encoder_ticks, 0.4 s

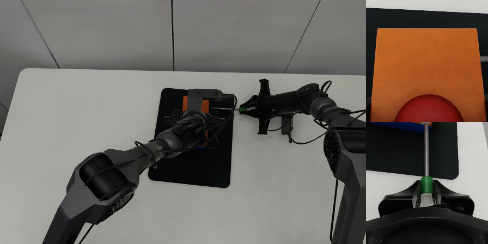R joints -1 134 -85 60 46 44, 475 -176 35, 25 61 -75, 96 -7 27, 15. L joints -47 132 -93 42 34 -74, 433 -19 71, 58 -5 -81, -5 -100 3, 77. Camera -11 13 952, 44 0 -90, 1 -100 0
2033,3578,1083,2725,2568,2552,15,1515,3552,991,2525,2438,1203,77

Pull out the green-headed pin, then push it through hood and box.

2053,3578,1078,2720,2552,2570,0,1515,3552,990,2523,2439,1204,62
